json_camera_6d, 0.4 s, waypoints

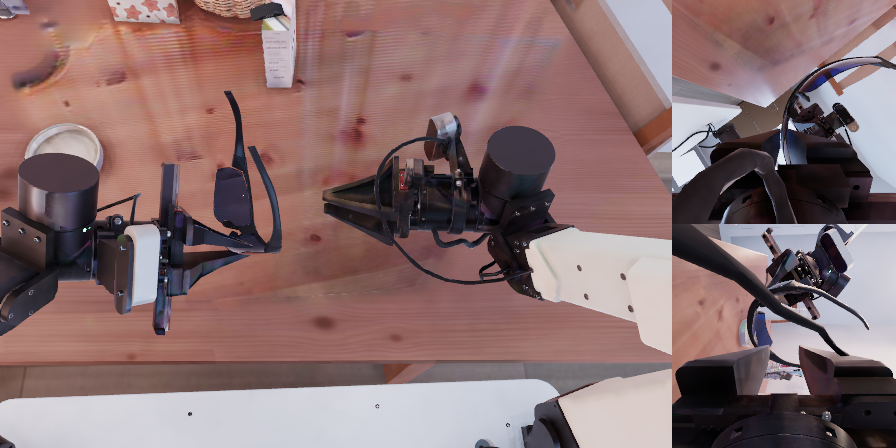R -2 -21 596, -100 -2 4, -3 -40 -92, 29. L -101 26 600, 89 2 46, 12 -97 -19, 7. Camera 725, 8 -39 -92
{"right": {"position": [-0.002, -0.021, 0.596], "rotation": [-0.035, 0.918, -0.396, -0.027, -0.397, -0.918], "gripper": 0.029}, "left": {"position": [-0.101, 0.026, 0.600], "rotation": [-0.444, -0.227, 0.867, 0.119, -0.974, -0.194], "gripper": 0.007}}

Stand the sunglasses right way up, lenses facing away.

{"right": {"position": [-0.005, -0.019, 0.596], "rotation": [0.002, 0.920, -0.392, -0.027, -0.392, -0.919], "gripper": 0.030}, "left": {"position": [-0.084, 0.019, 0.584], "rotation": [-0.229, -0.421, 0.878, 0.111, -0.907, -0.406], "gripper": 0.000}}
